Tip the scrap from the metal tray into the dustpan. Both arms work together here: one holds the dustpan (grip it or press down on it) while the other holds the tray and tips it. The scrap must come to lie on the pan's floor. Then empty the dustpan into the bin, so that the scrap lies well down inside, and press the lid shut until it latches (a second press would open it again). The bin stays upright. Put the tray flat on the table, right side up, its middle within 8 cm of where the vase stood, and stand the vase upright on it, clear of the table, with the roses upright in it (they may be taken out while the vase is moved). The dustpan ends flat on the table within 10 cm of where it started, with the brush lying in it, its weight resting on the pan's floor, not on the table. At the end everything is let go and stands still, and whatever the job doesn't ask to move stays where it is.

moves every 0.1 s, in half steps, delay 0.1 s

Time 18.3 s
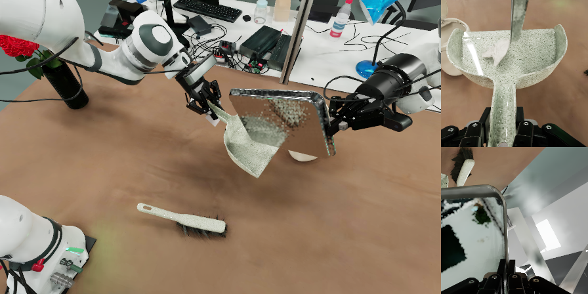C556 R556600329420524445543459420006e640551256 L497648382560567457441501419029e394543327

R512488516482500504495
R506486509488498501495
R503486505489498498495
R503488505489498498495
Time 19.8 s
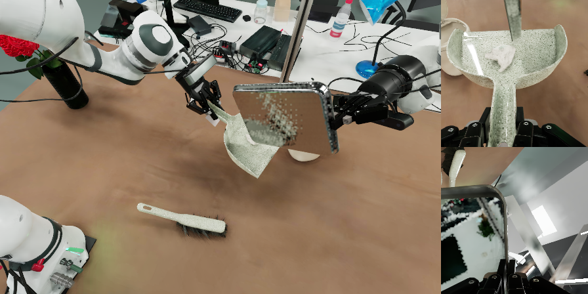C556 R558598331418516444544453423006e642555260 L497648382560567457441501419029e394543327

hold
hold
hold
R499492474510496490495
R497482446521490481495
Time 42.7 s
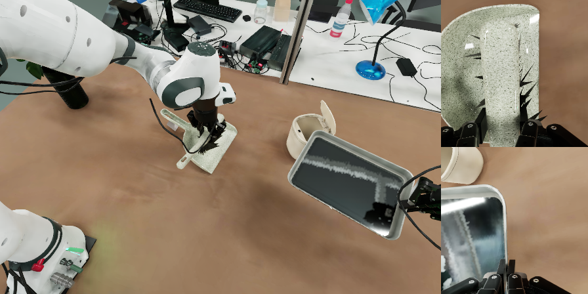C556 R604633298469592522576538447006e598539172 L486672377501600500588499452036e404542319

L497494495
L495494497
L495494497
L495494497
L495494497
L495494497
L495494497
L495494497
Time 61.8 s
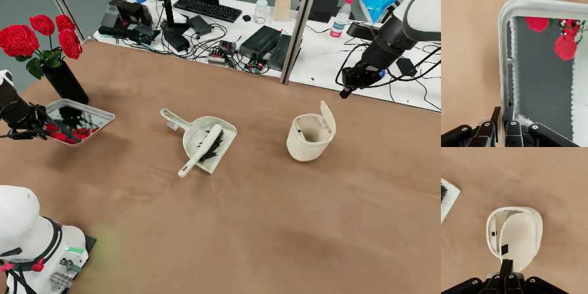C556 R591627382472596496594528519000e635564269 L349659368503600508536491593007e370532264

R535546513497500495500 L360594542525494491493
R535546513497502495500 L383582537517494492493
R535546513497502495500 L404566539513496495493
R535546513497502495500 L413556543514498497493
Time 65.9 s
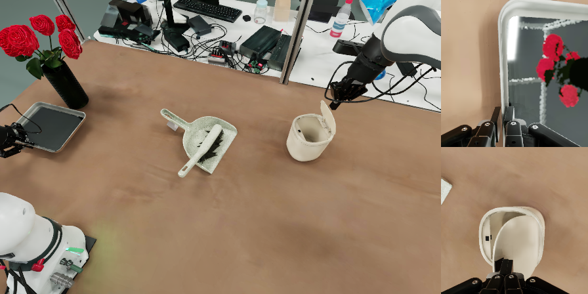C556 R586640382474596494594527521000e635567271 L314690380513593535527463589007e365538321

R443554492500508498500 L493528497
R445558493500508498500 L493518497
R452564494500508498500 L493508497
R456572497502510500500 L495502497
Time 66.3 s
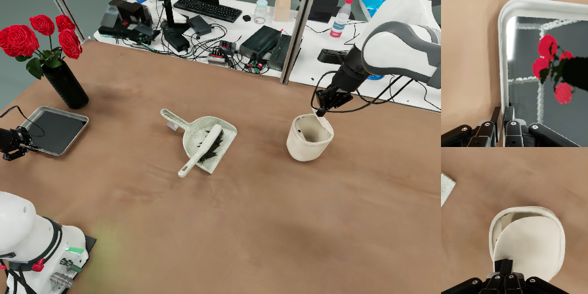C556 R578646380475597493594526522000e632568272 L313695380512593534527464589007e366541327

R463574500502510500500 L495498497
R471576500500510502500 L497498497
R480570502500510502500 L497498497500500498519
R485566505500510502500 L497498495500500498519
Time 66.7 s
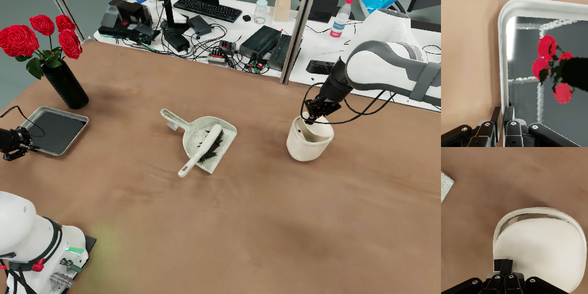C556 R572654379475597494594526522000e631569273 L313695380512593534527464589007e366541328

R491562506500510500500 L497498495500500500519
R493558506500510500500 L496500489498500500508
R493558506500510500500 L497484478
R493558506500508500500 L497466474
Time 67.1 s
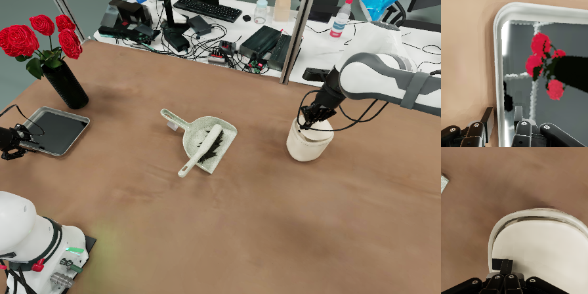C556 R571661379475597494594526522000e631571274 L313694382513593535527463589026e365541327

R495554503500508500500 L496430472496492493500
R495550503500508500500 L500396473497486486500
R495548503500508500500 L513382483500478480500
R495548503500508500500 L530384489504476472500
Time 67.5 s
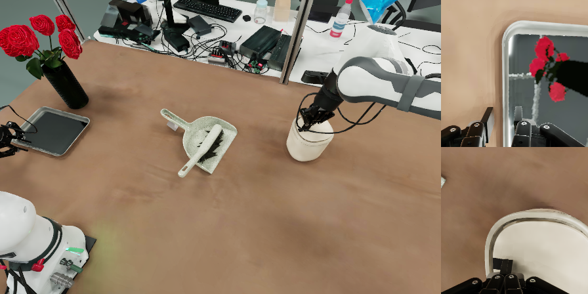C556 R571663379475597494594526522000e631572274 L308688380513594532523466591025e364538321

R495548503500508500500 L541396491504476471500
R495548503500508500500 L543406491502476469500
R495526503500508500500 L544388503500466461500
R495504503500508500500 L542366514500458451500
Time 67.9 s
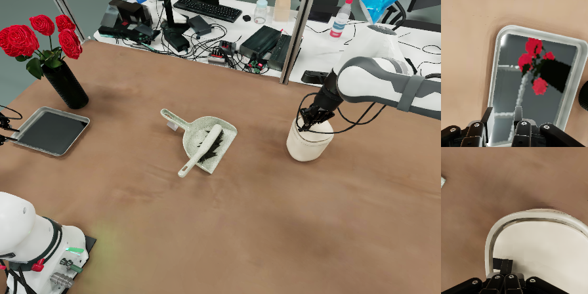C556 R571663379475597494594526522000e631572274 L310672381521591535506463593025e360532303

R495474505500508500500 L539348531499452445500
R497442505500508500500 L533338542498448443500
R507412505500508500540 L535342552497448446500
R517390503498508500540 L538352555493448446500
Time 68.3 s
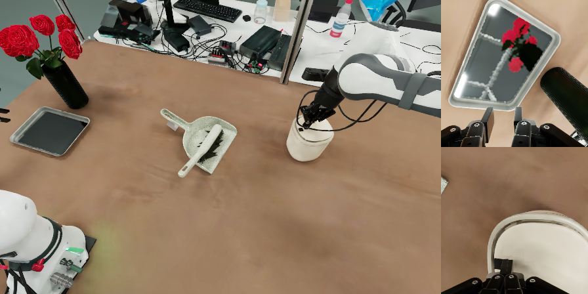C556 R572659380475597495594525522001e630571274 L314651388536582544472464589025e358531288

R529380502498510502540 L543370567492448444500
R537378502497510505540 L548382580492446442500
R535396501495508507540 L551416597492448442500
R531414500496506509540 L556444611492448442500
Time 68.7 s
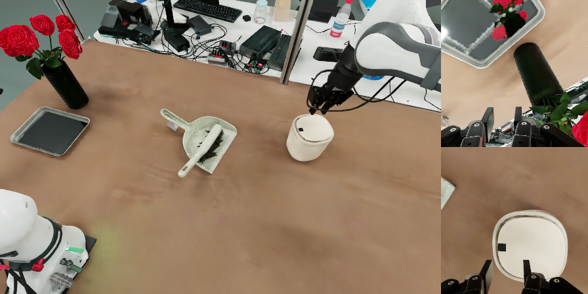C556 R577641381479598496595522521046e630566271 L318630400545571555441477578025e358531283

R514450499496504509532 L558486610490458453500
R500478498496504509520 L555520605486466462500
R491496496496502509507 L542544583485478477500
R487502497496502511500 L530554563485486489500
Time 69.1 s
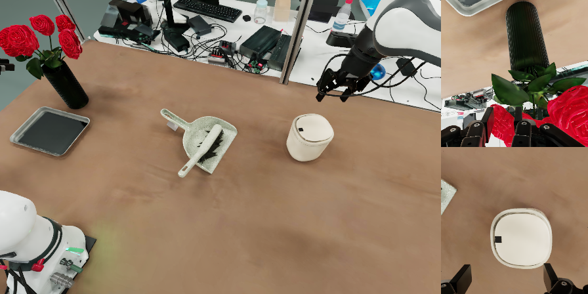C556 R582633382479598497596521519084e630564270 L327622416550558565424494564025e359531289

R487502497496502511500 L514546536487490497500
R487502497496502511500 L504532518489492498500
R487502497496502511500 L499518506492494500500
R487502497496502509500 L498512502492494500500
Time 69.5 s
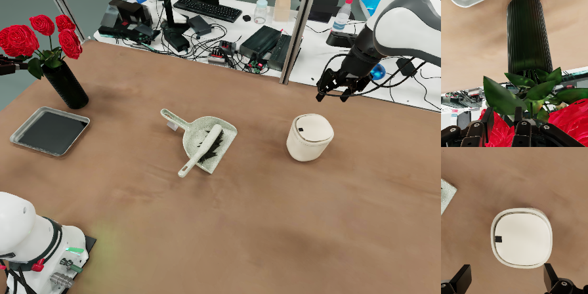C556 R582633381479598496596521519084e630564270 L330627422550558564422498562025e361531297

R487502497496502509500 L500512500494494499500
R491504498498502509500 L500514498492494500500
R492504500497502507500 L502514498492494500500
R494504499497502507500 L502514498492494500500
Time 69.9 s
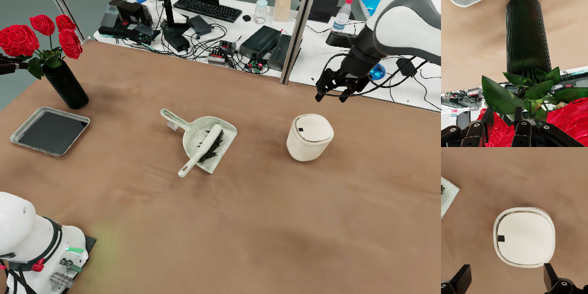C556 R581632381478597496595523519084e630564270 L330627423549558565422498562025e361531298

R494504501497502507500 L502514498492494500500
R494504501497502507500 L502514498492494500500
R494504501497502507500 L502514498492494500500
R494504501497502507500 L505514497494496499500
R494504501497502507500 L507512496
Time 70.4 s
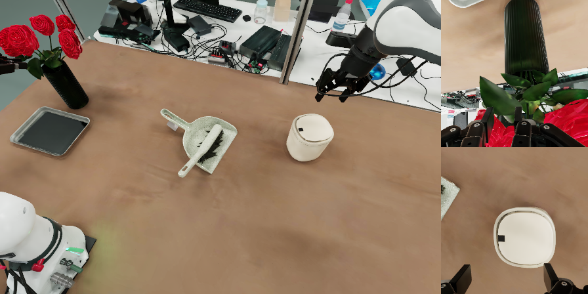C556 R581632381477597496595523519084e630564270 L329627423548559565420498560025e361531298

R496504501 L507510492
R498504502 L503508493
R498504502 L500508492
R499502504 L500508492
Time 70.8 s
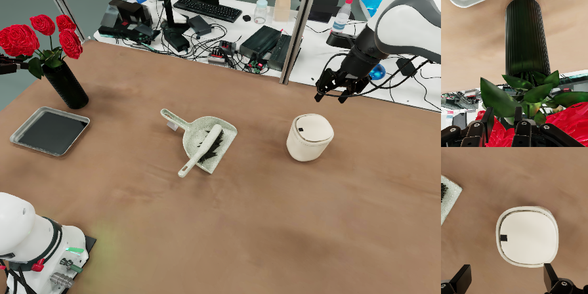C556 R580633381475597495595525518084e630564270 L330628423548560565420499560025e361531298

L500508492
L500508492
L500508492
L501506494
L501504496
hold
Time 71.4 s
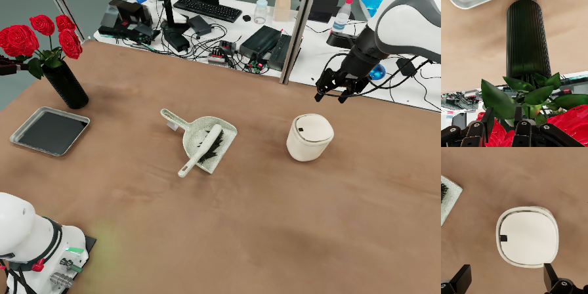C556 R580633381475597495595526518084e630564270 L329629423548560564420500560025e361531298

hold
hold
hold
hold
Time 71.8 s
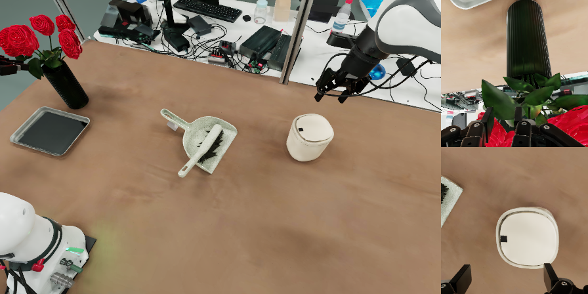C556 R580633381474597495595526518084e630565270 L330629423548560564420500560025e361531298

L508508509
L516518517
L525530531
L530540543
L532544555
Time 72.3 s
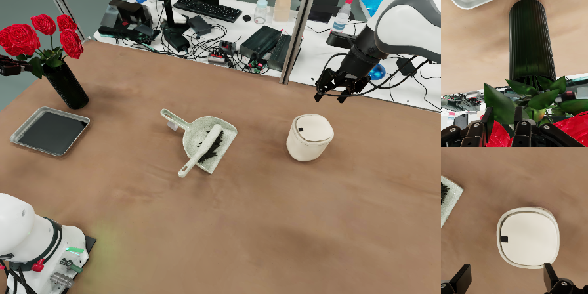C556 R580633381474597495595526518084e630565270 L332631424548561563420501560025e362531300

L531548561
L528546564
L524544564
L521540561
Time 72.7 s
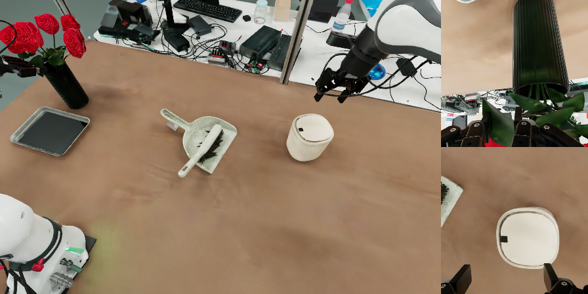C556 R580633381474597495595526518084e630565270 L338637430549561562420502560025e364533308

L519538559
L516536554
L512536549
L507534543
